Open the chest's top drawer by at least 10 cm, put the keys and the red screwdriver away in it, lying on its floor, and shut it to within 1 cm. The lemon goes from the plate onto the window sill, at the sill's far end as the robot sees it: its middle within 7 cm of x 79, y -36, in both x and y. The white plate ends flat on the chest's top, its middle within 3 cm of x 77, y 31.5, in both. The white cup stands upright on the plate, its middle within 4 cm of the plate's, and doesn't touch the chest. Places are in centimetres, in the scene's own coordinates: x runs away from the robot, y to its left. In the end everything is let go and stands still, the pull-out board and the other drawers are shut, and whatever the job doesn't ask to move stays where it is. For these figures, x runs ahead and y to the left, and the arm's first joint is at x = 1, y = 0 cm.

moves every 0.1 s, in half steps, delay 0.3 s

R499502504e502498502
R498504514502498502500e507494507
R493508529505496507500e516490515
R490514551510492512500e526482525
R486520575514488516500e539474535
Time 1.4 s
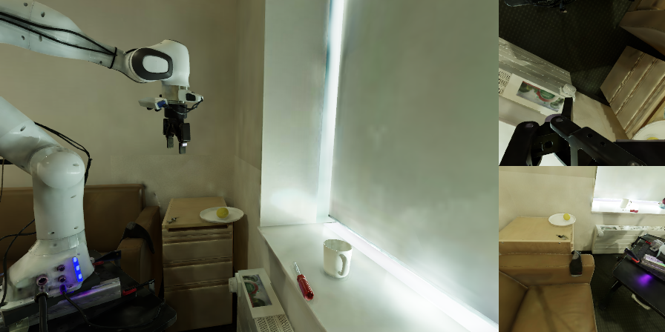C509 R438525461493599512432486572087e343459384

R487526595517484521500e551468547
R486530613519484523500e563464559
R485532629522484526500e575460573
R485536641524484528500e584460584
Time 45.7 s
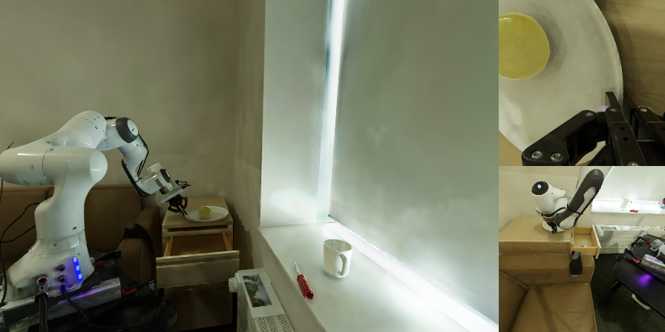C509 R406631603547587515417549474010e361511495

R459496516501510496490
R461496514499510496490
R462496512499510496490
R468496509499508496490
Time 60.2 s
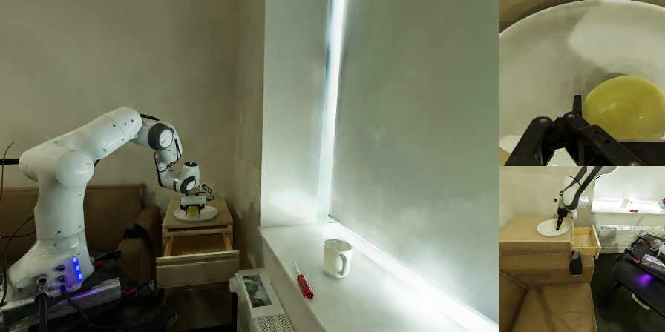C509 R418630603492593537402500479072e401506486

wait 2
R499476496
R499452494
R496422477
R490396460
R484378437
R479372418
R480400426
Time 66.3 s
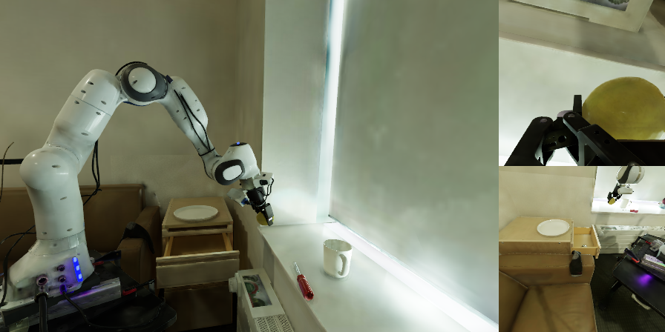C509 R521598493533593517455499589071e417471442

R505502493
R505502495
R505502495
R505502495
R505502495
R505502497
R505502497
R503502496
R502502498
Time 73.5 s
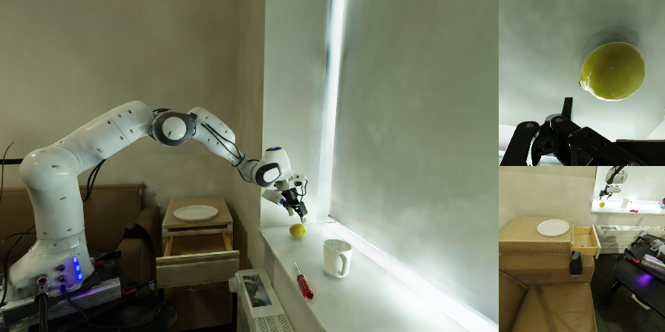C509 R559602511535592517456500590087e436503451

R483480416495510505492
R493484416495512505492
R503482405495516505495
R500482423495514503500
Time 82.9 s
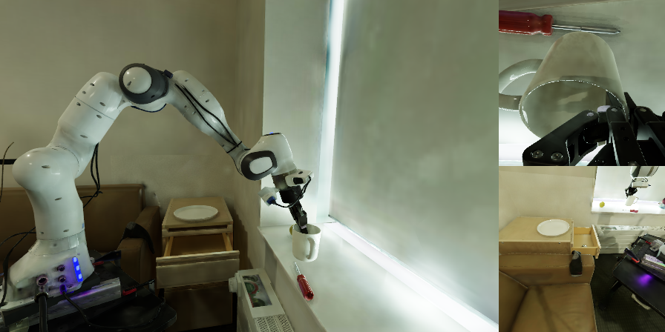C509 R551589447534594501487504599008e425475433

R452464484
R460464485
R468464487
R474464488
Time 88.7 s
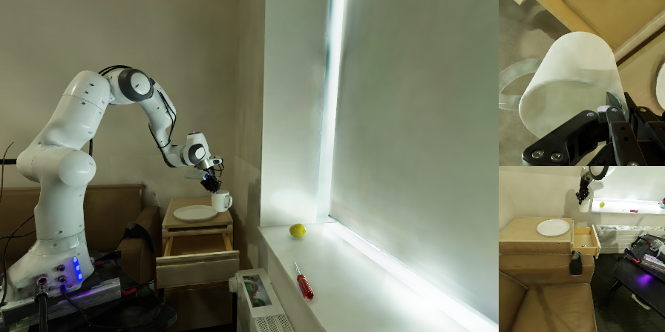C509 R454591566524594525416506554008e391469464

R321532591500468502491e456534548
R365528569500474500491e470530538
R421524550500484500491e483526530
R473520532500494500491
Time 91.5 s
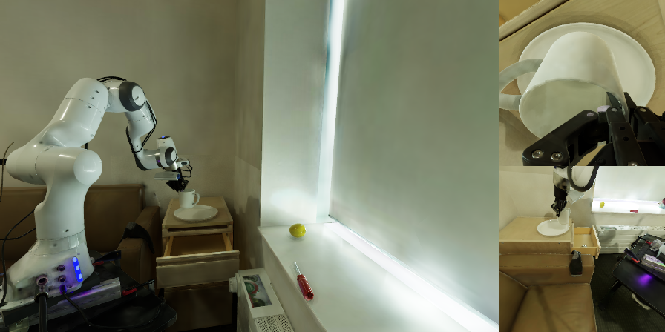C509 R404597592514594531404506527008e378476475

R529564606e516608574
R530578618e518630580
R526586618e516642578
R521586609e513642569
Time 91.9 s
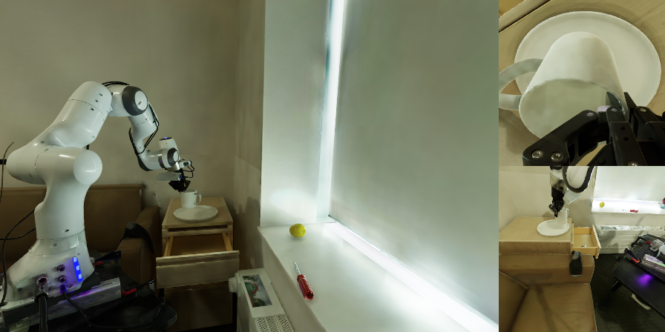C509 R407600598515594531404506527008e380481479

R514576591e509628554
R507556570e506600537
R501532547e502566523
R497514530
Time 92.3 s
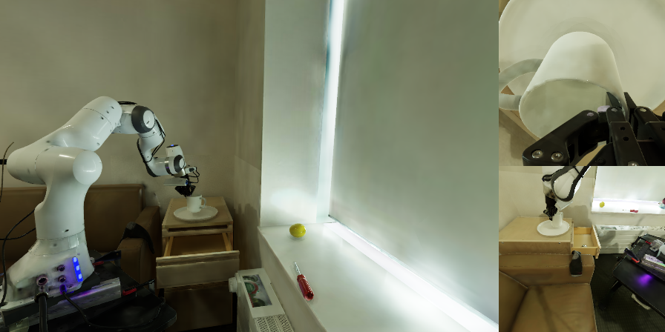C509 R411610611516594530404507527008e382496488

R495502519
R492502511
R491502507
R491504505
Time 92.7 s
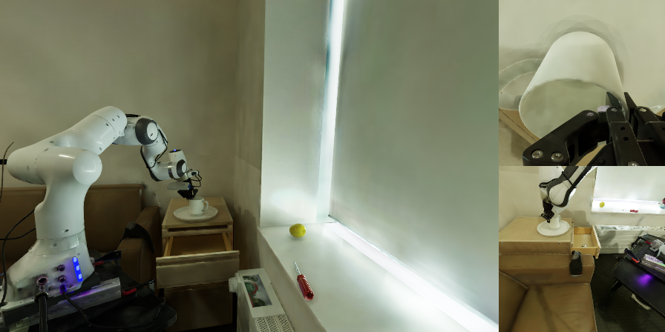C509 R412616617516594531404507527009e383506492

R491504503
R491504503
R489504502
R489504502
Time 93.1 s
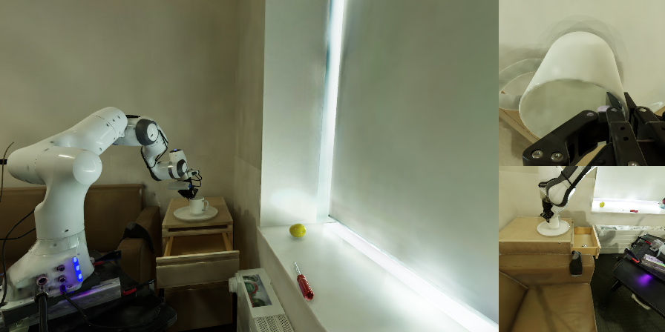C509 R413615618516594531404507527009e383507492

R489504502
R489504502
R489504502
R491504503
R493502503
R495502503
R496502501
hold
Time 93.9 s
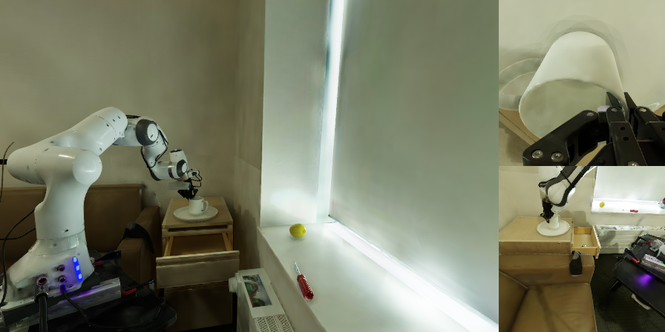C509 R412616618514594531404506527009e383507492

hold
hold
hold
hold
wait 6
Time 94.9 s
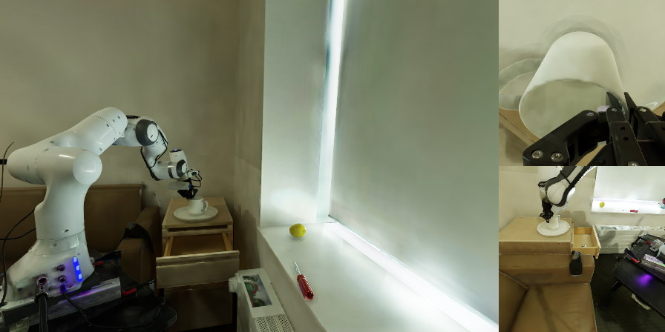C509 R411616618514594531404505526009e383507492

hold
R502502498500500500533
R504502499500500500533
R504502499500500500532
R502502498500500500524
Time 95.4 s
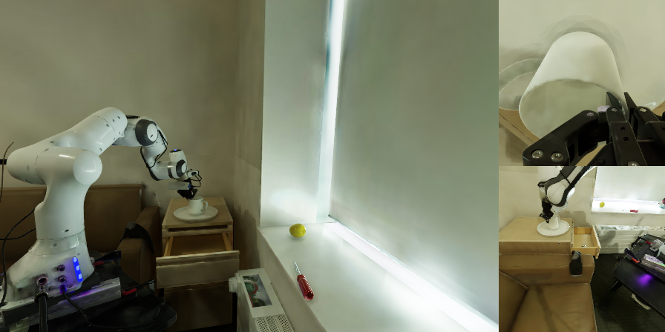C509 R411616618514594531404506526008e382507493

R501504496500500500515
R501504496500500500506
R501506496
R501506496
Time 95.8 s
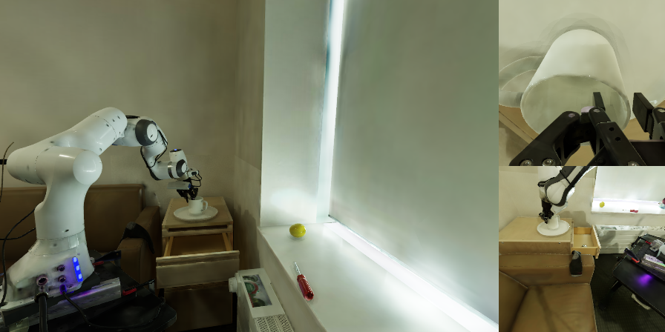C509 R411615619514594532404506526038e382507493

R501506496
R501506496
R501506496
R501504496
R500504498
R497482491
R494460485
R490434476
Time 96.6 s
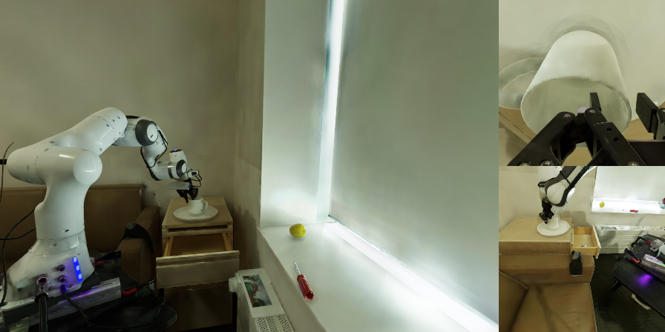C509 R411616619514594531404506526041e382507493

R485410465
R479392440
R473380415
R471400390496500501506
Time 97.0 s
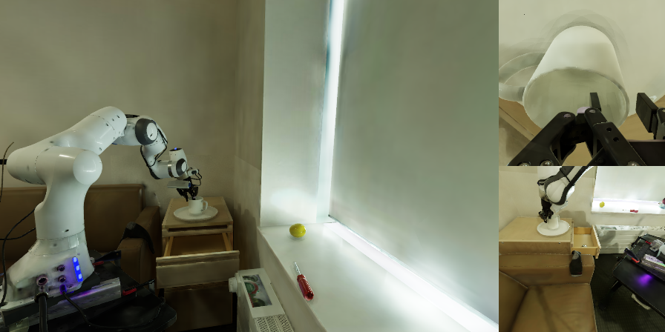C509 R411614619514594532404506526041e382506492

R470422374496500501506
R470446370
R469460367
R468466369
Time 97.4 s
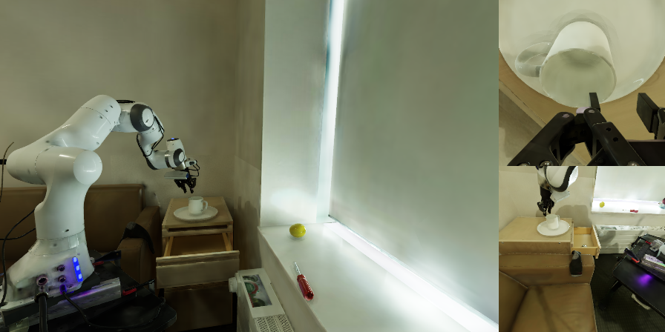C509 R409599615514593533404506526042e381493487

R469468376
R474470401
R476470411502502500508
R478472424502502498508
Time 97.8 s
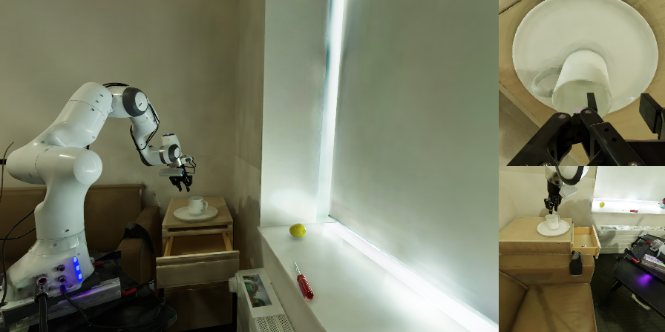C509 R406593600513594531403505525047e379479478

R479474432502502498506
R480476438
R480478446
R483480453
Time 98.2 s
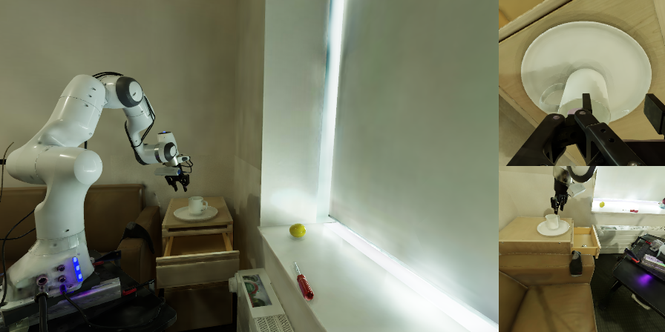C509 R404591590513594530403505526056e377471472

R485480457
R486482461
R486482461
R485482465
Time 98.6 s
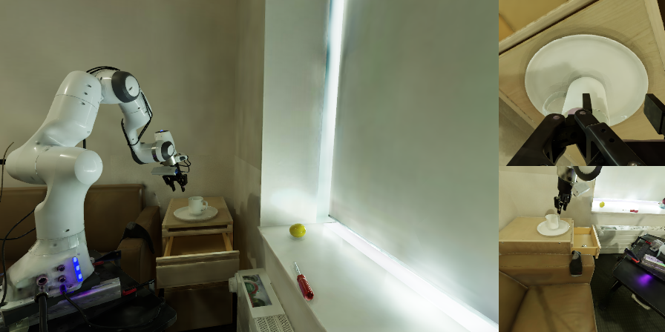C509 R403590585513595530404505526056e376468468

R486484471
R488484476
R489486482
R490486484
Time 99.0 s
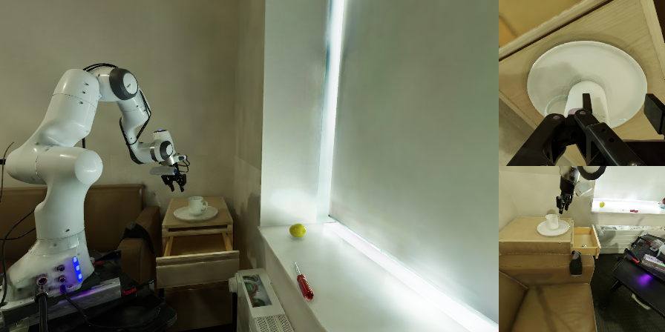C509 R403589581513595530404505526056e376466466

R490486484
R490488484
R490488484
R490488486
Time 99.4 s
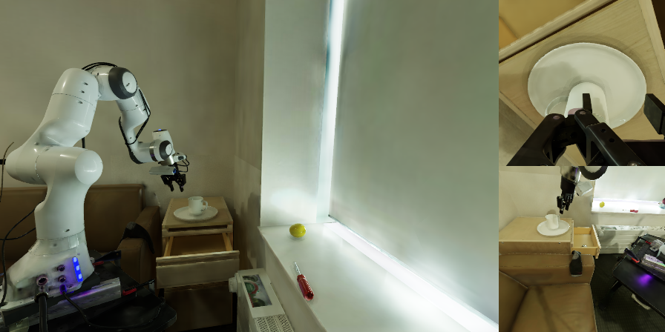C509 R402589581513595530404505526056e376466465

R490486486
R490486486
R490486486
R490486486
R490488486
R490488486
R494492489
R495494493
R497496495
R499498496
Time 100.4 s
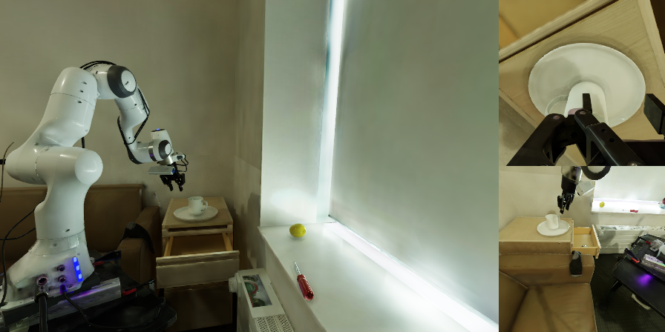C509 R402588579514594531404506526056e375465464

R498498498
R498496498
R498496498
R498496498
R498496498
R498498498
R498498498
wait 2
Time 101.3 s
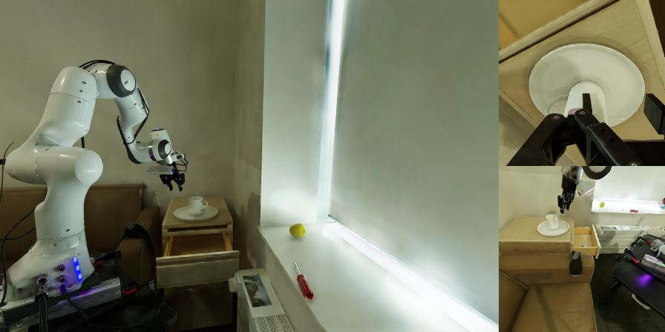C509 R401587579514594531404506526056e375464463

hold
R511500498500504500500e504500499
R548502492499516504500e514502500
R602504482499534506500e532506503
R669508467498556510500e552512504
R730514444495576515500e574518504
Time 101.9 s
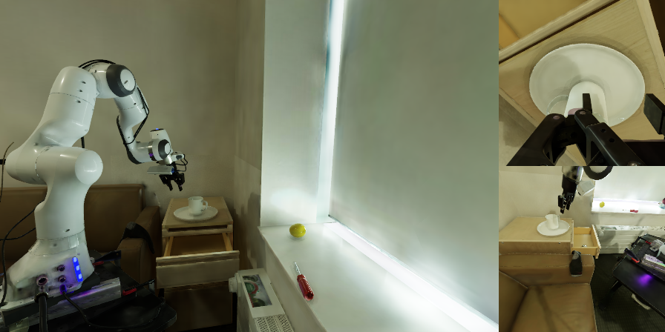C509 R402587579514594531404506527056e376464463

R778518419495596519500e595526503
R708520442495574515500e576526508
R723526423497584520500e586534508
R743532389498600524500e599540500
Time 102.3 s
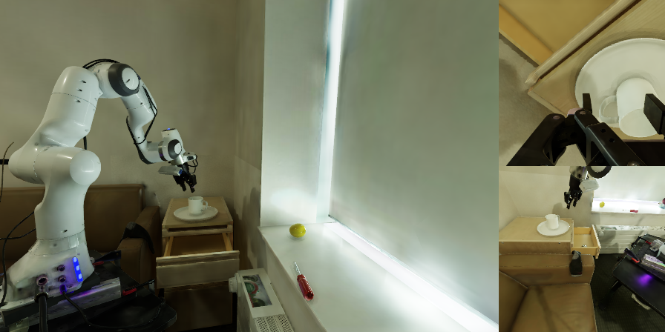C509 R426587572519594527415502553056e382464462

R686530415499580520500e581536503
R728530371500594522500e601542488
R745534325504612525500e614546472
R684530364502588523500e593540478
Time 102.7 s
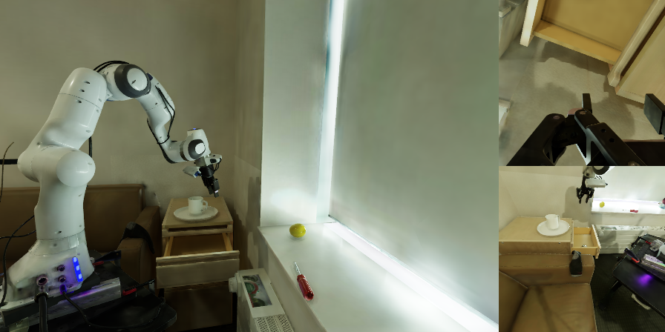C509 R462588555523596517447498584056e393466459

R706532318504600523500e606546460
R704534278508614526500e610550445
R648530334509590522500e588544457
R655530290511600522500e595548436
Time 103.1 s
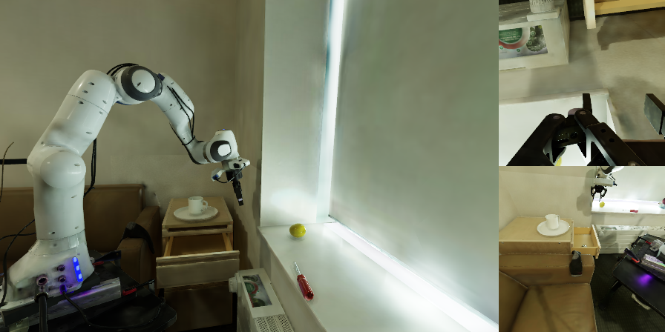C509 R497590528523597507493495600056e406470454

R644532258511610522500e596550420
R604528322511586520500e577544439
R603528290513592520500e577548423
R587530277515598521500e573550412
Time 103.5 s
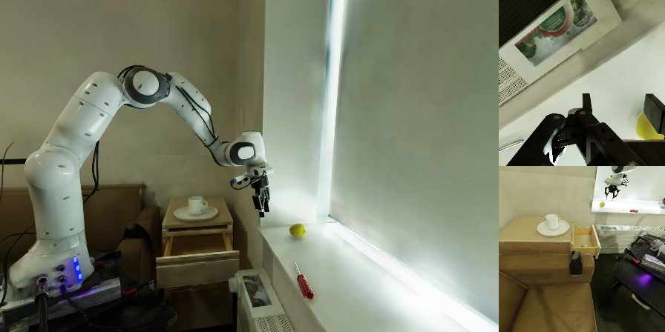C509 R522592493517598499544493590056e418473445

R576530253515606521500e571552400
R562530251515600519500e566552395
R545528282516588517500e554550403
R527526342516570515500e543546422
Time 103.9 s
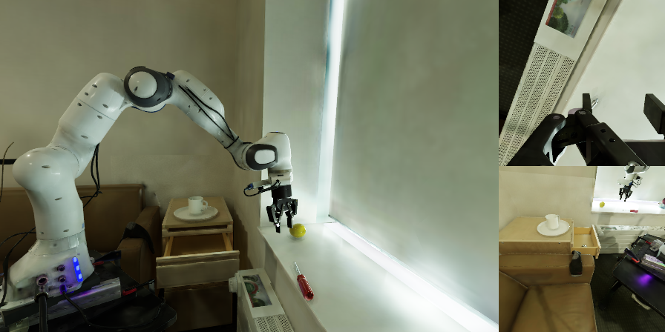C509 R536593461511599495577495563056e425476435

R516524413515548510500e533540449
R512520478513526508500e525532474
R508518515513512508500
R505516531511506508500
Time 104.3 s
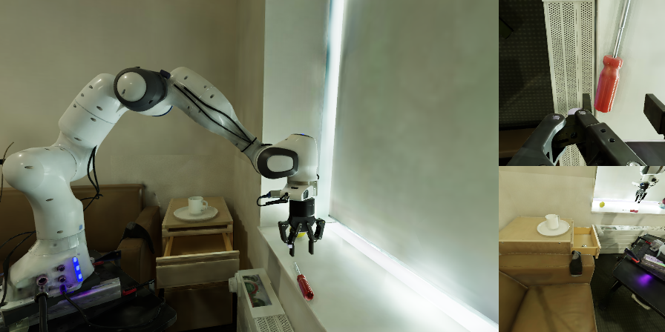C509 R543595420504600494598498521056e432480420

R506514527511504508500
R505514521511504506500
R505516517509502506500
R505516517509502506500
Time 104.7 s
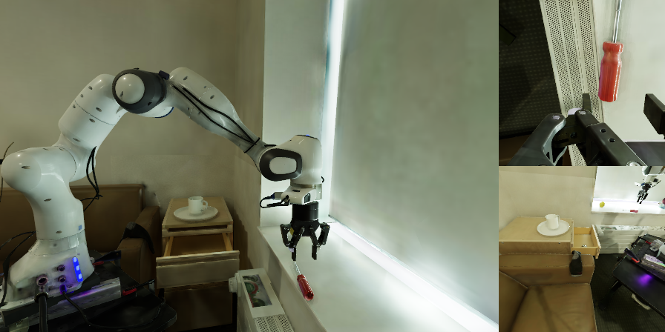C509 R544596414502600496599498511056e433482418

R505516517509502506500
R505516517509502506500
R505516517509502506500
R505516517509502506500
R506514513509500506500
R505510507506500503500
R504504501
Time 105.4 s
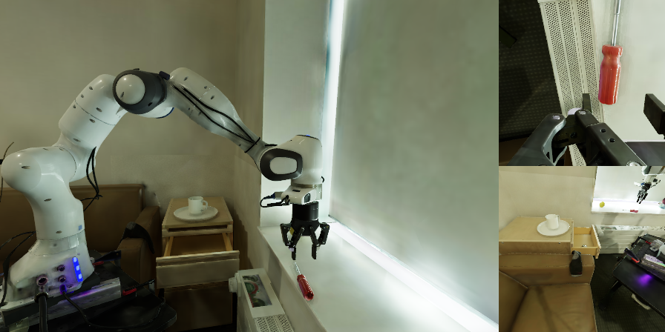C509 R544596415502600496600498510056e433482418

hold
hold
hold
R502544498504500503500e517526497
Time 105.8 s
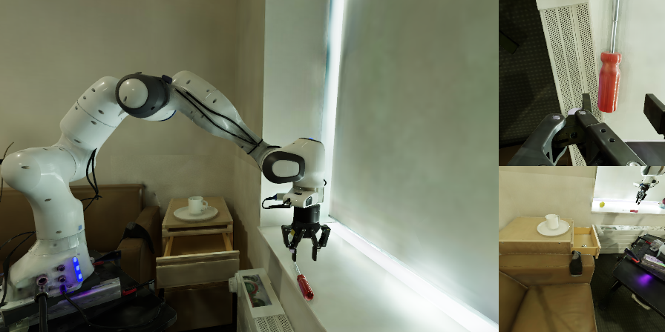C509 R544598417500600499600500508056e435484417

R507632497502504502500e543572497
R507676495e555596499
R513652496e547584499
R516598499
R520536499499504494500
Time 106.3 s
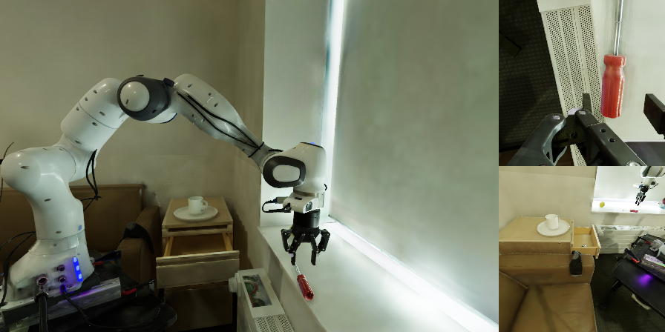C509 R543604417498600500600502507056e436487417

R522496502499504492500
R516494501499504494500
R510500500
R506502499
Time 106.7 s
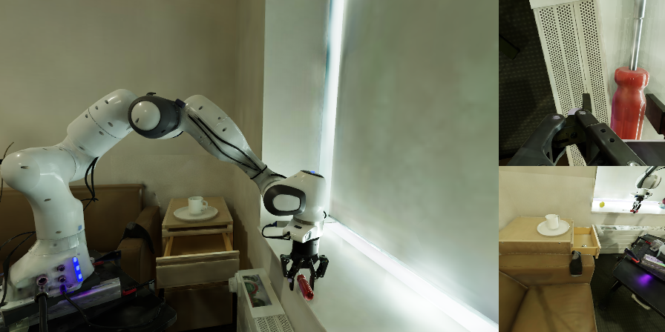C509 R544621416497600500600503507056e442496417

R506502499
R506502499
R506502499
R506502499
R506502499
R506502499
R504504499
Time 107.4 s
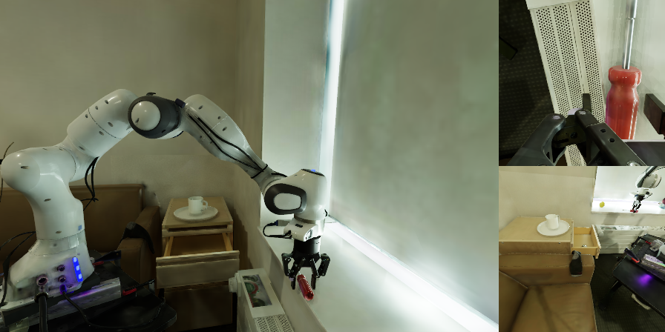C509 R544620416498600500600502507056e442496417

hold
hold
hold
hold
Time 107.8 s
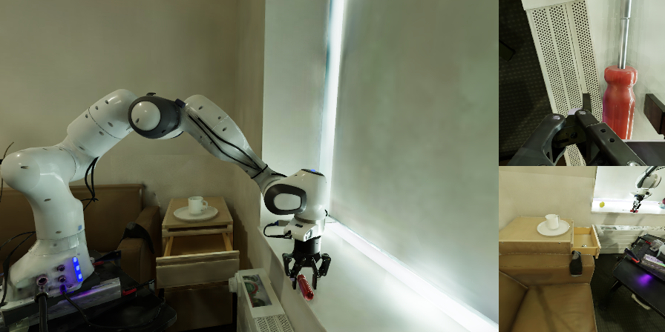C509 R545620416499600500600501505056e442497417

hold
R496500499500498500460
R496500499500498500460
R496500499500498500460
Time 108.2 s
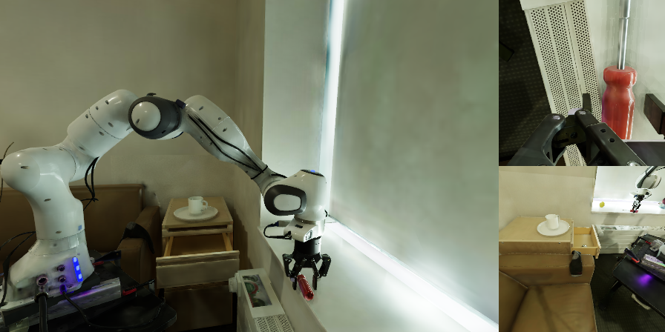C509 R545620416499600500600501505056e442497417

R496500499500498500460
R496500499500498500465
R496500499500498500470
R496500499500498500470
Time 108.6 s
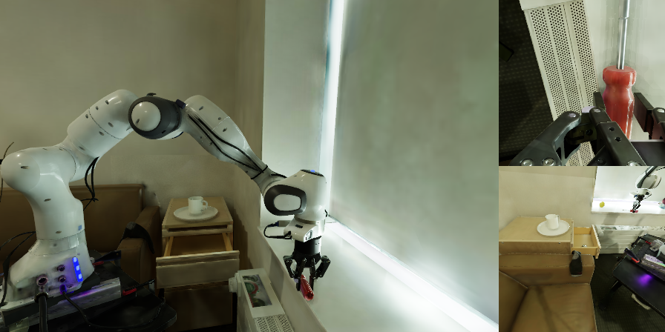C509 R546620416499600500600500505032e442497417

R496500499500498500470
R496500499
R496500499
R496500499
R494500499
R494478499
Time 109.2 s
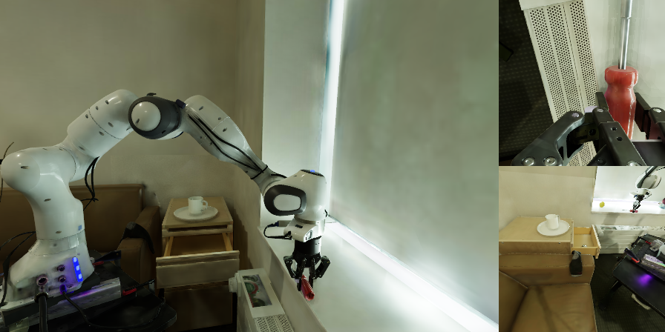C509 R546620416500600500600500505030e442497417

R494456499
R490430500
R486408500
R470386499
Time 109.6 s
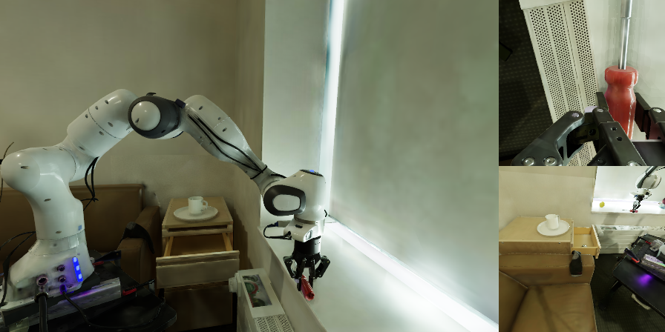C509 R546620416500600500600500506030e441496417

R452374498
R454400499
R460430498499500506490
R470460499499500506490
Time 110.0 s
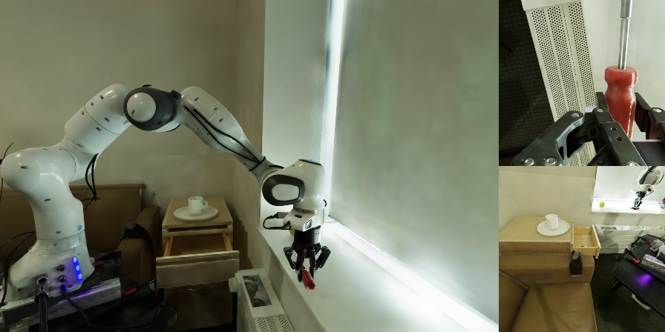C509 R546611417502600500600498506030e439491417

R478480498499500506490
R486486498
R492484499
R494482499
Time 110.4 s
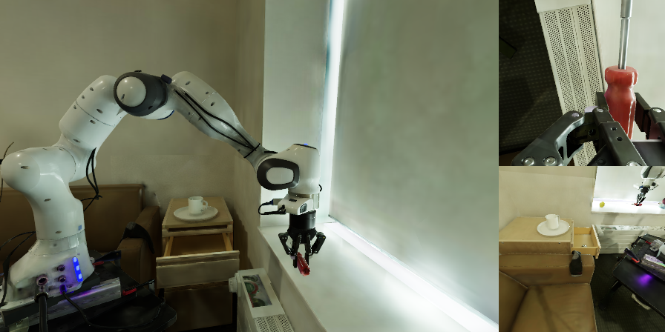C509 R542602417502600500600498506030e434483417

R496482499
R496482497
R496482497
R496482499
R496482499
R496482497
R496482497
R496482499
R497484508499498504490e495494503
R495488530499488504490e496496512
R493492568500472502490e496496528
R488498614500454502490e495498546
R480504659498438502490e494498564
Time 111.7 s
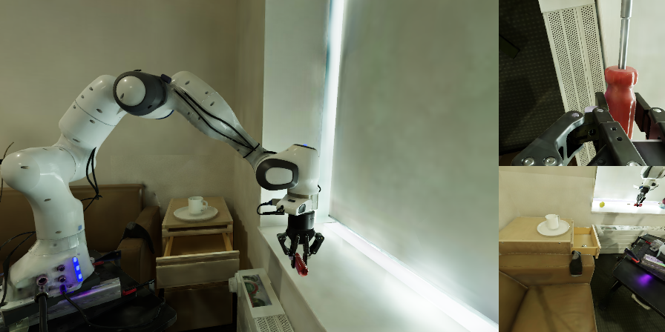C509 R540602417501600500600499507030e434483417

R470510696498424500490e489500579
R458514722498410500490e485502591
R445520738498398498490e480504598
R427524750498390498490e473506603
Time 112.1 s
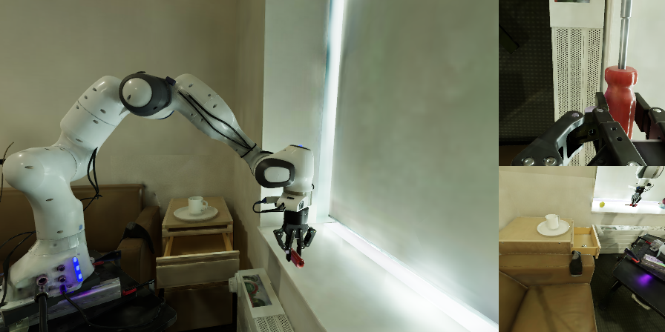C509 R538604433499600501595501530030e433483423

R410528755501382496490e467506606
R390532756501378496490e460508607
R372534751501374496490e452510608
R358536742501374496490e447512605
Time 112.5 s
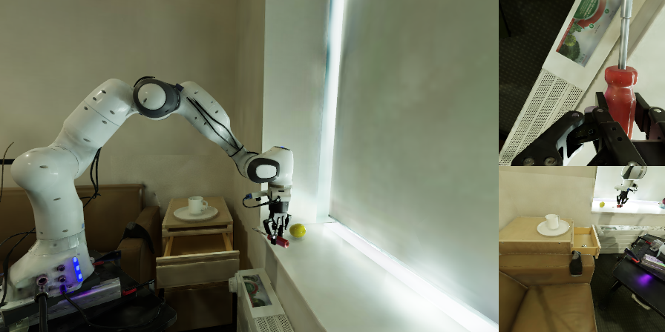C509 R527608470498600500568501573030e430483438

R346536728501376496490e441514600
R339534709501380496490e438514593
R336532688501384496490e436514585
R342530665501392496490e435514575
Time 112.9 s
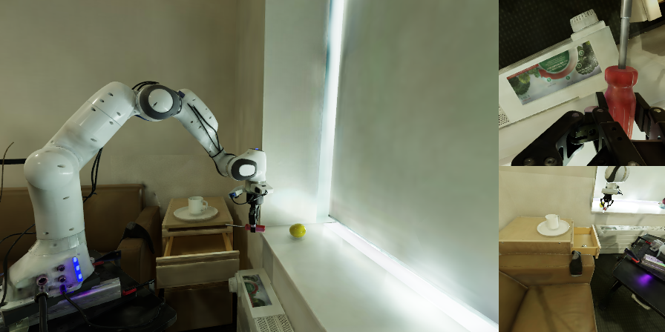C509 R505613509498600500510500599030e422483453

R352526640501402496490e439512565
R368524616501414496490e444512556
R390520594503426496490e452512545
R419514572503442494490e462510534
